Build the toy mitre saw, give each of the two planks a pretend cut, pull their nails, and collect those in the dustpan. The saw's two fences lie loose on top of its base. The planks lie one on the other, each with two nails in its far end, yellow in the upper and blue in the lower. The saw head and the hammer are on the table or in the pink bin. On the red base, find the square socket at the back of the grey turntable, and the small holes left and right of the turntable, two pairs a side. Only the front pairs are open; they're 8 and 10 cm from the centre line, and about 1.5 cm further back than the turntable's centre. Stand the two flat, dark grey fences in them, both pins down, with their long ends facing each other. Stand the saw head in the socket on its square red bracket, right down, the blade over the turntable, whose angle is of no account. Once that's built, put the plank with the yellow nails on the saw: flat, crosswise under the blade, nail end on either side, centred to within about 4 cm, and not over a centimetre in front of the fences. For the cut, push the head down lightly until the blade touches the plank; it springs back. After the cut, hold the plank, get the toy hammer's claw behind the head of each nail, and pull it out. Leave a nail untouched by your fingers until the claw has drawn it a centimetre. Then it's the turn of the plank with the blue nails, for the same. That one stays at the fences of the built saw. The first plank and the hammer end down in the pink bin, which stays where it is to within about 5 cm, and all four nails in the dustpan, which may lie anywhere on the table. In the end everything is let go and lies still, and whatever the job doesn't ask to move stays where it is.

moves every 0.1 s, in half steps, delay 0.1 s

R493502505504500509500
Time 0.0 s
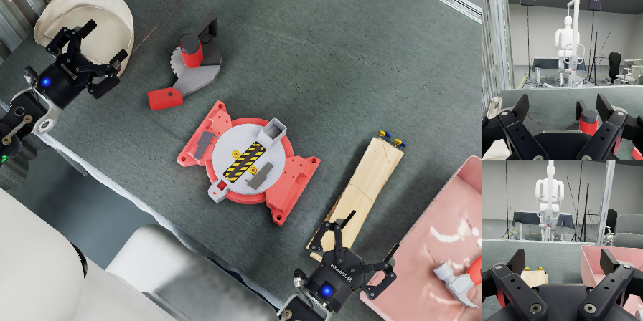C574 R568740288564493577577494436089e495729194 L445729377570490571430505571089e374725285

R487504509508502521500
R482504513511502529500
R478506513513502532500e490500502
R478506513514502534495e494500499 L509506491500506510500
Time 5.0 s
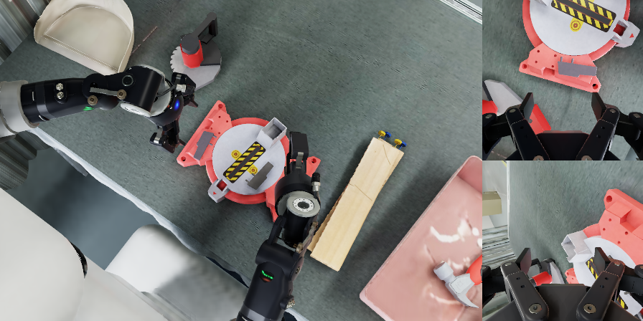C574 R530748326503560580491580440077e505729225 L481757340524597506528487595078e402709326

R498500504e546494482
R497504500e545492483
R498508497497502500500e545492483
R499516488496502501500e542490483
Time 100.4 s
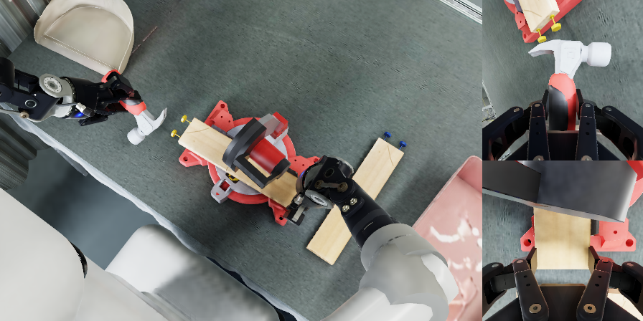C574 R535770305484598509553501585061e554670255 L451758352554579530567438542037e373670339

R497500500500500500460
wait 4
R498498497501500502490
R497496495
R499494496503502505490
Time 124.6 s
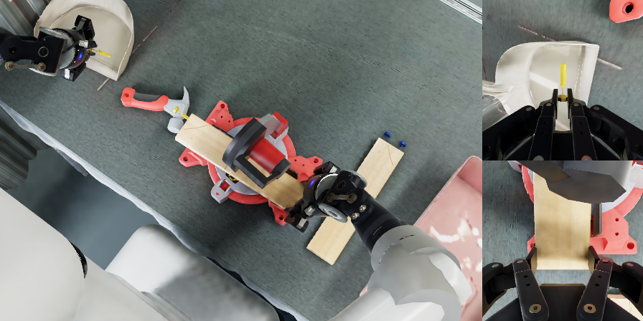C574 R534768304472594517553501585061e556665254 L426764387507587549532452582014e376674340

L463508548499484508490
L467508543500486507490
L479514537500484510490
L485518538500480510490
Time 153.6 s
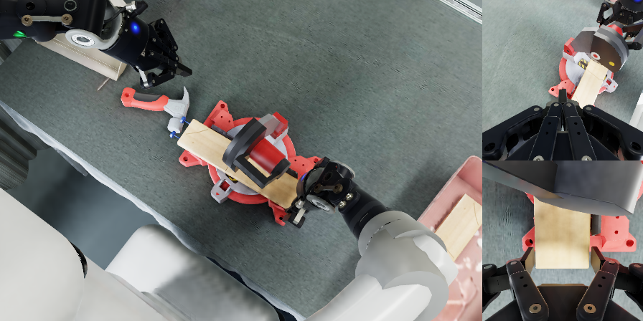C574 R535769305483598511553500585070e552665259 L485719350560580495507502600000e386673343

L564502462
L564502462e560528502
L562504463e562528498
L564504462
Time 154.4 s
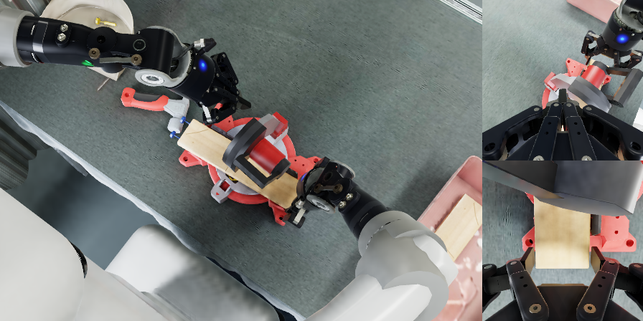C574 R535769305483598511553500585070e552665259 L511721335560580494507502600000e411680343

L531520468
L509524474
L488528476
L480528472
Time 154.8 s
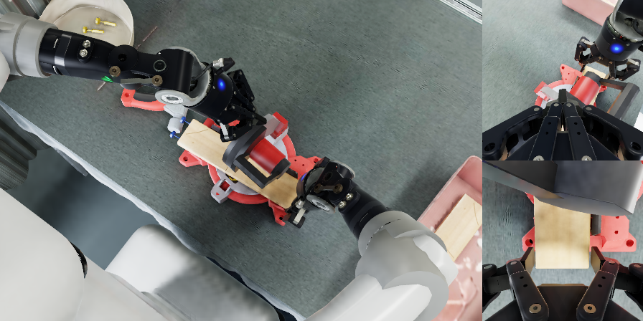C574 R535769305483598511553500585070e552665259 L516725329560580494507501600000e417683342

L476528476
L474532474
L483524483
L485524486e490520492
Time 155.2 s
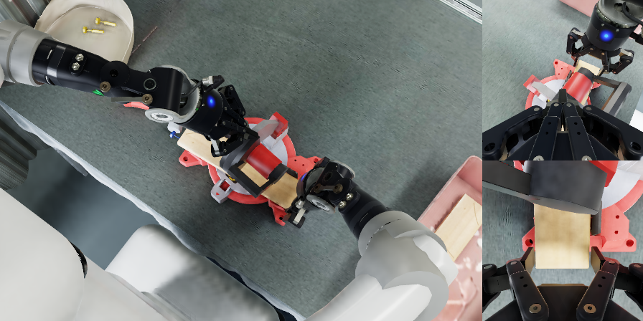C574 R535769305483598511553500585070e552665259 L512729324561579494507501600000e414686341

L486524488e489522491
L484526487
L487522492
L488520494
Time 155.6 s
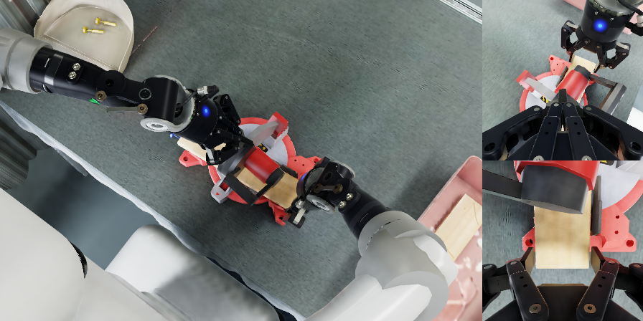C574 R535769305483598511553500585070e552665259 L510732321561579494508501600000e412689340

L489520495
L490518497
L490518497
L492518499
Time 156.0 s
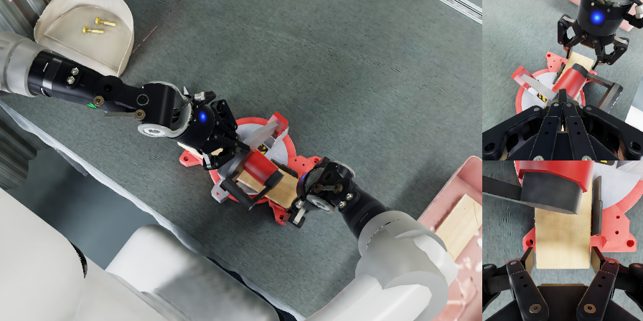C574 R535769305483598511553500585070e552665259 L509734320561579494508502600000e411690339

L493514500
L493514500
L493514500
L493514500
L493514500
L493514500
L493514500
L493514500
L493514500
L493514500
L493514500
L493514500
L493514500
L500502507
L505490514
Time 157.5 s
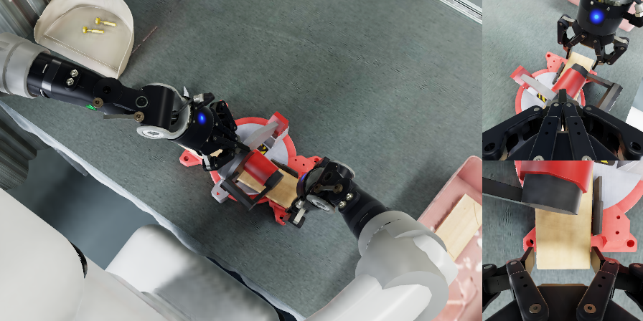C574 R535769305483598511553500585070e552665259 L509734320561579494508501600000e411690339

L513478522
L521470529
L526468530
L526470530
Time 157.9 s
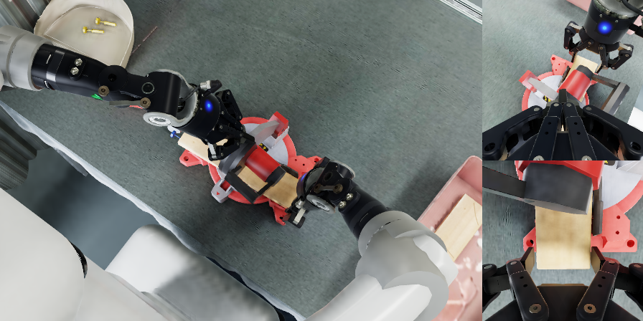C574 R535769305483598511553500585070e552665259 L512730324560580494508502600000e413688340

L525470529
L522470528
R500500500500500500460 L504478529500500503506
R500500500500500500460 L483486532500500503506
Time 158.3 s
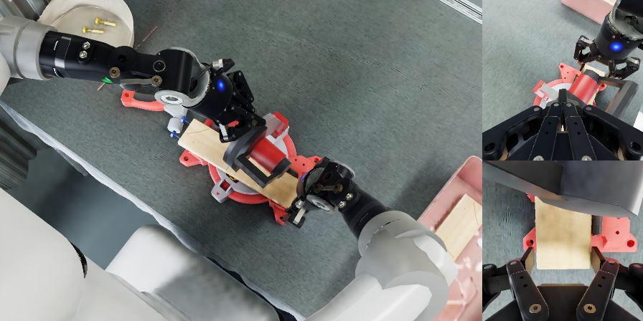C574 R535769305483598511553500585065e552665259 L516724330560580494508502600000e416684341

R500500500500500500460 L460502538501500502508
R500500500500500500460 L444516539502500503508
R500500500500500500460 L448518530501500504505
L451520527500500503507
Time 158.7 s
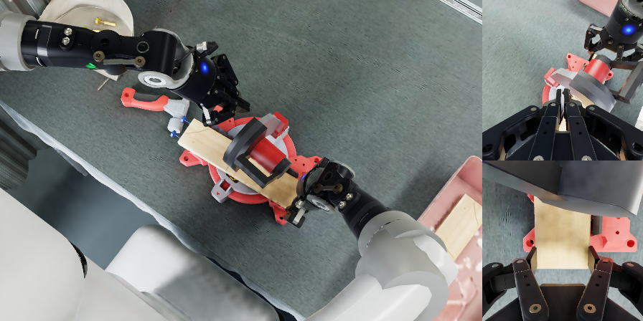C574 R535769305483598511553500585061e552665259 L508725337558581494508501600006e409682343

L445526529500500503506e451512496
L438530534e448510495
L465518520
R499500498 L465520520501500504510
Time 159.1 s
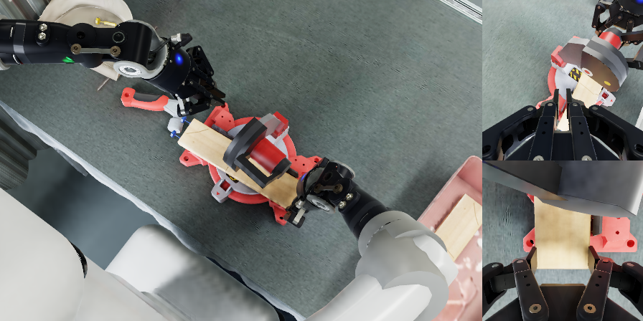C574 R535769305483598511553500585061e552665258 L497729343557582494508502600012e399683342

R498498497 L451528525502502506510
R498496497501500502490 L441534531502500506506
R497496500502500503490 L445538526500502507516
R498496501503502505490 L443544523501502509516
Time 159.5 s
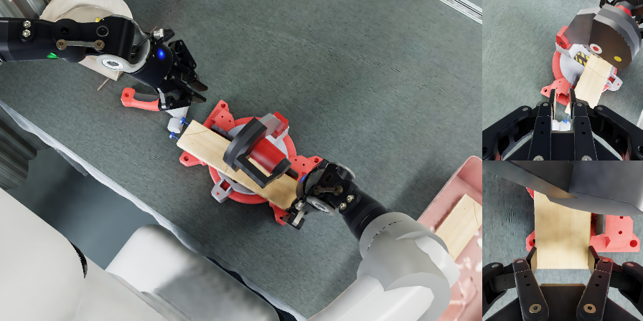C574 R534769304482598511552500585061e553664258 L488735347554584493510501599024e393682342

R497496500503502505490 L454538518500500507510
R500496500505500507490 L455540517500500507516
R498494501506500508490 L451548517501502509514
R500496500505500507490 L454544515501500509508
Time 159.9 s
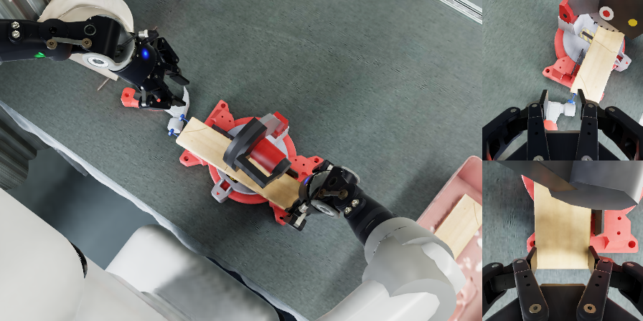C574 R534768304478596514553499585061e554664256 L478743351550587493511501599045e388683341

R498498501503500505490e500496500 L457544516500500507507
R497498500502500506490e500496500 L454550518500502507506
R500496503503500505490 L451552520500500507500
R501496504503500505490 L452550519500500507500e485516489
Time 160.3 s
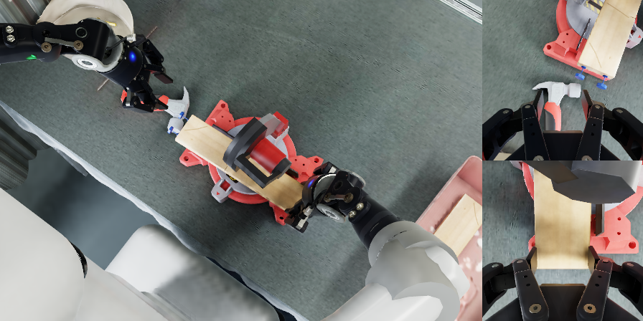C574 R534768304473595517553500585061e555664255 L469752354545589493512501599054e384684339

R501498502503500505490 L455546519
L464538515
L470530514501500504500
L481520508
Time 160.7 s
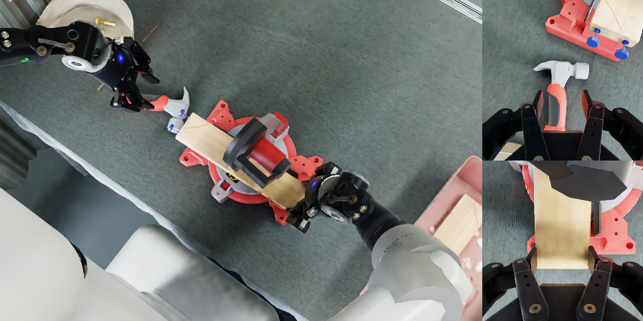C574 R534767304471594518553500585061e556664254 L461760358543590493512501599055e382686338

L486516508
L485518506
L483518504
L486514505
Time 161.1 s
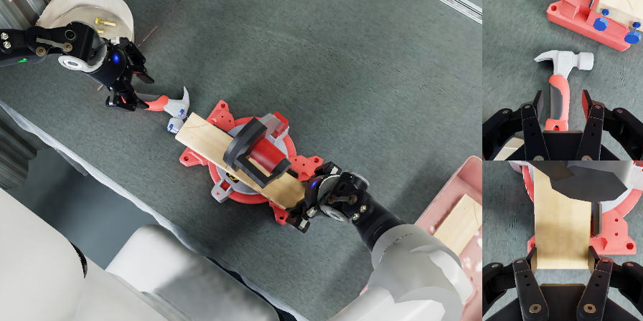C574 R534767304471594518553500585061e556664254 L458763359542590493513501599055e382687337

L488512504500500503500e505490507
L488512504e505490507
L491508509
L490510507501500502500
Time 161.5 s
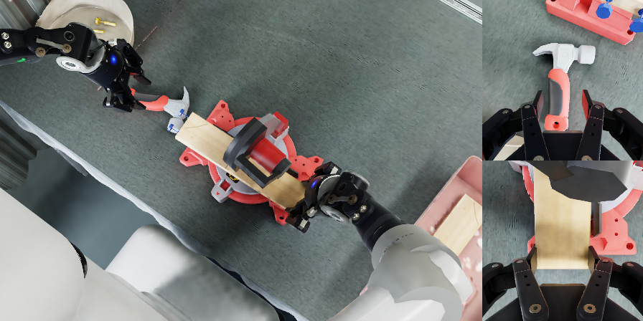C574 R534767304471594518553500585061e556664254 L456766360541591493513502599055e382686338

L492508503
Re496492508 L496506501
Re496492508 L497504500
R501496502
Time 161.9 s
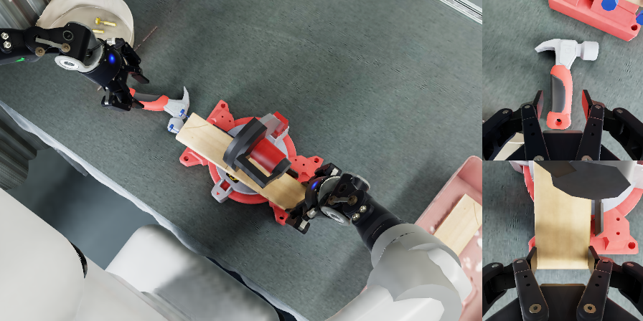C574 R534768304470594518553500585061e555664255 L455767361541591493512502599055e382686338

R500496503
hold
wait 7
L503508500
L507518500
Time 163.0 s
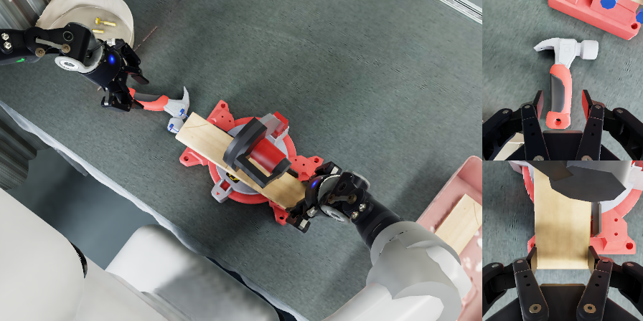C574 R534767304471594518553500585061e555663255 L455767361541591493513502599055e382686338

L510524498
L510526498
L509518499
L506514498
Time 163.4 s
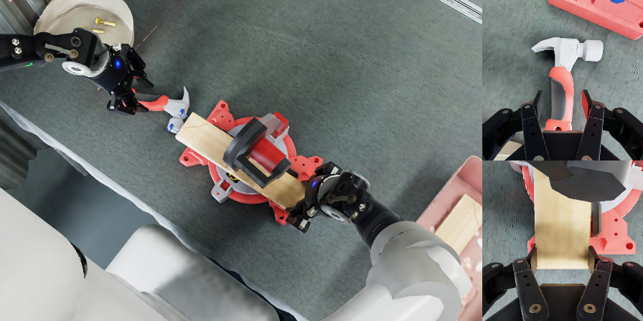C574 R534767304471594518553500585061e555663255 L457772361541591493513502599055e386689337

L507514500e516498506
L506516498e516498506
L508508504
L507508503
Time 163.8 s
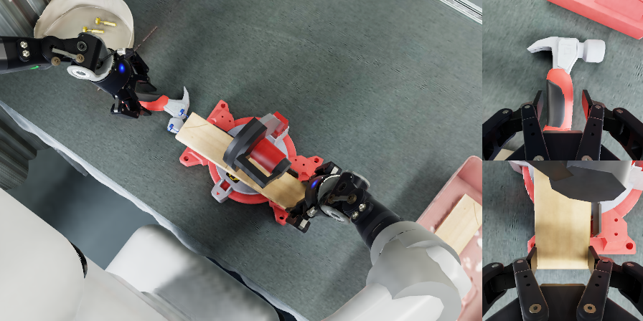C574 R534767304471594518553500585061e555663255 L458775360540591493513502599055e388689338

L507510500
L507512500
L504508499
L502502499500502500460
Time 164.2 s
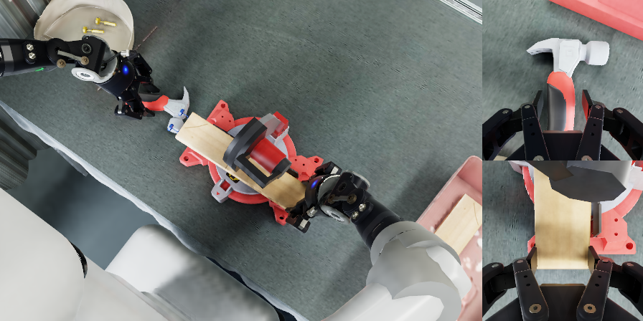C574 R534767304471594518553500585061e555663255 L459777360541591493513502599055e390691338

L500500500501502502460
L501500502500500500460
L501500502500500500464
L500500503500500500464
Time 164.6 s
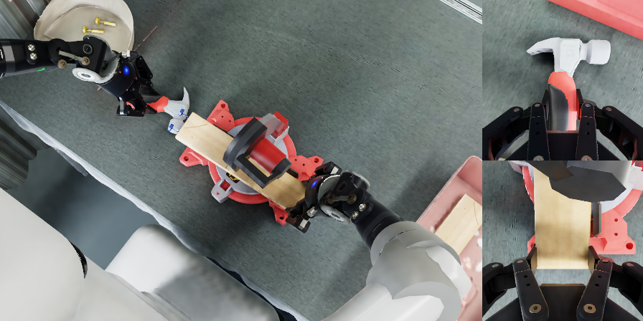C574 R534767304471594518553500585061e555663255 L460777360540591493514502599037e391691338

L500498500500500500464
L500498500
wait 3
L498488501503500500490
L498474501504502499490
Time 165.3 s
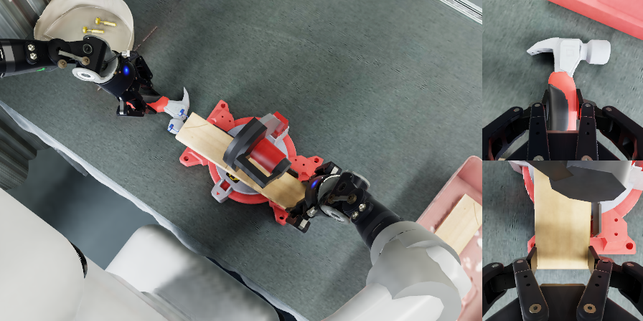C574 R534767304471594518553500585061e555663255 L459777360540591493514502599037e390690338

L499468498509508499490
L499468498515512497490
L497474495520518498490
L493480493525522497490
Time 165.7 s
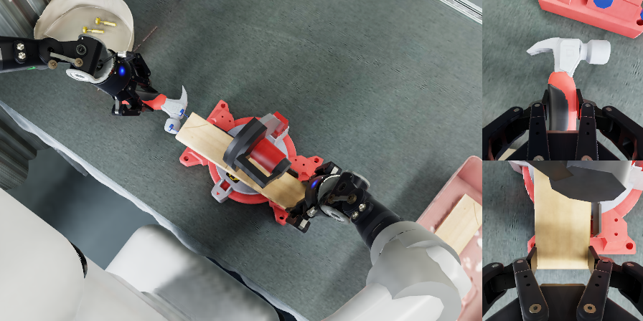C574 R534767304471594518553500585061e555663255 L459771359540591498521493597037e386687338

L493482490525524497490
L490482490525524497490
L492482489527524496490
L492482489528524498490
